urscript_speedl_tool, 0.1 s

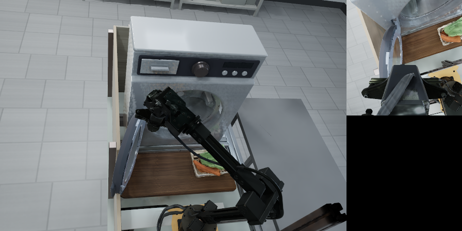R 55 560 405, -3 96 27, 98 8 -18, 0. Camera 927, 15 77 62, 98 -19 0

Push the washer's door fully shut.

speedl(in_tool([0.020, -0.153, -0.003, 0.00, -0.02, -0.38]), a=5)
rq_move(255)
